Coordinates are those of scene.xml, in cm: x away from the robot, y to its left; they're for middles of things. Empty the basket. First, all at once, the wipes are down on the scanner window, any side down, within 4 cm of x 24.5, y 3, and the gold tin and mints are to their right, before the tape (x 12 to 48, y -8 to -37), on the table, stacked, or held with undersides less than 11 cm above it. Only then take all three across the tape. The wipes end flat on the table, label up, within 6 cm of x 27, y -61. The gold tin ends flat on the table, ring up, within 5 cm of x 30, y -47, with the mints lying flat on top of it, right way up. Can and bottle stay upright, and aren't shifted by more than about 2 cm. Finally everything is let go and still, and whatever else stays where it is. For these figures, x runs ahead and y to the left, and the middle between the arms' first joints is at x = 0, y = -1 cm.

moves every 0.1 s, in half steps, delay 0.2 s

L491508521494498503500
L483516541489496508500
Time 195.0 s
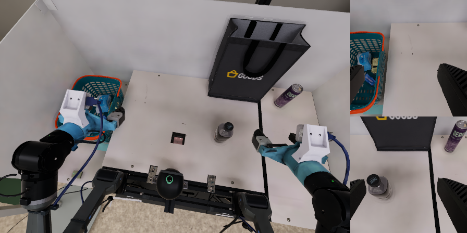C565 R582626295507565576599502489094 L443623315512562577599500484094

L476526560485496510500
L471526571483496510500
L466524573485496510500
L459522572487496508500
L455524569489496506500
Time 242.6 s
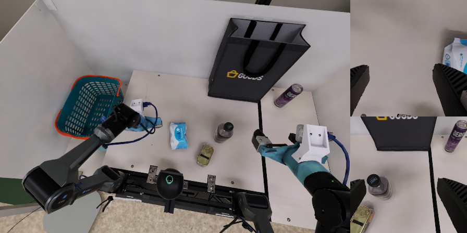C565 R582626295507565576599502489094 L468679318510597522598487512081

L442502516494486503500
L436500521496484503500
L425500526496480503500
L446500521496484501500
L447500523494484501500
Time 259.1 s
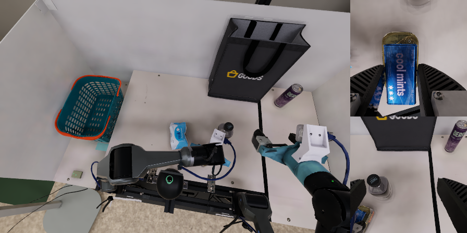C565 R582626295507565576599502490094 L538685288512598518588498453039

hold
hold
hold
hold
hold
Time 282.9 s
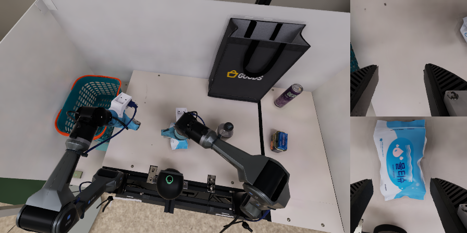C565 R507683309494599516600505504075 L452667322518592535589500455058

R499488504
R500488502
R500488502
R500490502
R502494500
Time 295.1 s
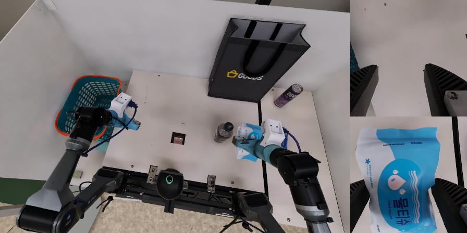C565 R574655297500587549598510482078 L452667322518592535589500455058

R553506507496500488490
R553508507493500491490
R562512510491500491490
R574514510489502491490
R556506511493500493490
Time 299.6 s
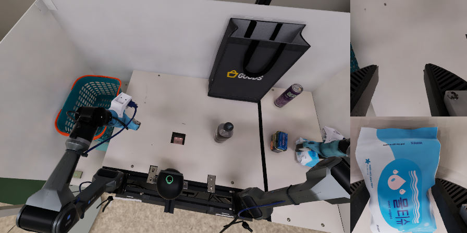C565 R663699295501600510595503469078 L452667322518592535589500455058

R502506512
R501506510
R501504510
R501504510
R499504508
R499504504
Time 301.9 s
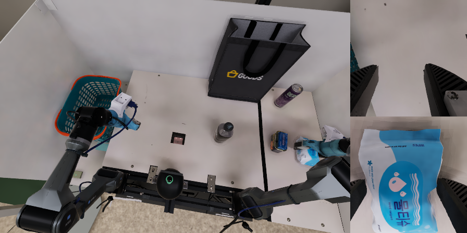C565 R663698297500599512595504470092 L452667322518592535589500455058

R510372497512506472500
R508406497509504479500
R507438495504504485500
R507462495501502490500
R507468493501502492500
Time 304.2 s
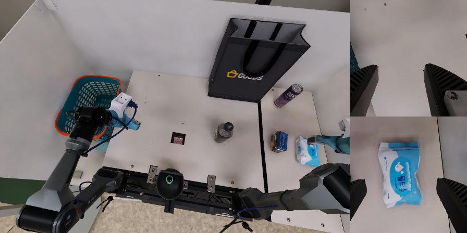C565 R664676297514597519595493468092 L452667322518592535589500455058

done
